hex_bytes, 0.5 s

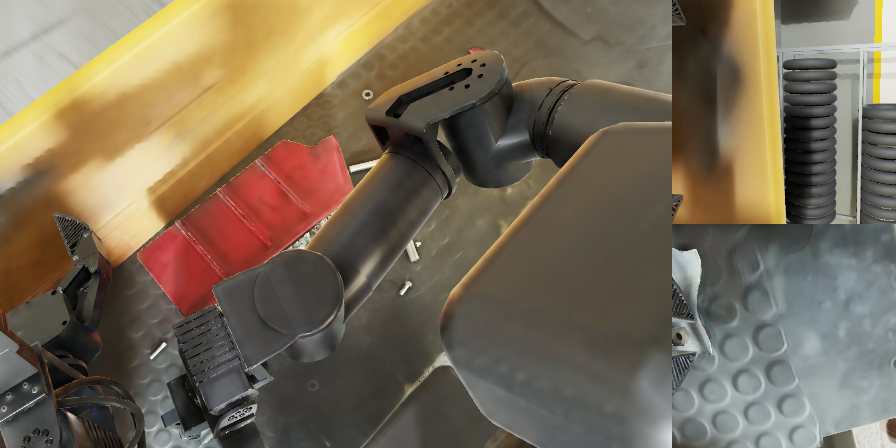R -164 767 58, -24 96 -12, -86 -27 -43, 20. L -318 518 207, -52 28 81, 84 -2 55, 103. Camera 789, 0 92 40, 100 0 0

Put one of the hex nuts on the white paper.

7F77F4742800800800CA8800800800800800800000
